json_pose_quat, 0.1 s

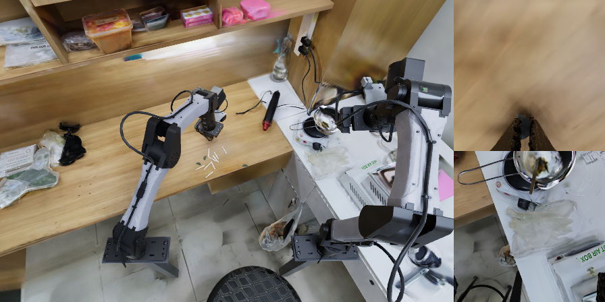R 276 -361 308, 45 -1 -89, -1 -100 1, 94. L 447 79 13, 3 -2 -100, -47 -88 0, 8. Camera -162 17 857, 54 -1 -84, -1 -100 0
{"right": {"position": [0.276, -0.361, 0.308], "rotation": [0.005, 0.973, -0.002, 0.232], "gripper": 0.094}, "left": {"position": [0.447, 0.079, 0.013], "rotation": [0.006, 0.969, -0.244, 0.019], "gripper": 0.008}}

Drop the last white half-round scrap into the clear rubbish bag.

{"right": {"position": [0.275, -0.361, 0.308]}, "left": {"position": [0.443, 0.077, 0.023], "rotation": [0.005, 0.969, -0.247, 0.024], "gripper": 0.006}}
